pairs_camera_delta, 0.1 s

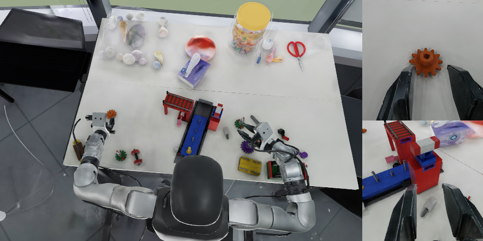R 226 31 897, -64 -48 60, 73 -63 28, 26. L -308 -10 1036, 6 -61 79, 100 6 -3, 33. Camera 993, 2 -39 -92

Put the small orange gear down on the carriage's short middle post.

R: position x=+0 y=+0 z=+0 rotation rx=+0.0 ry=+0.1 rz=+0.0 grip=-1 | L: position x=-3 y=+3 z=+1 rotation rx=-0.5 ry=-0.6 rz=+0.9 grip=+1
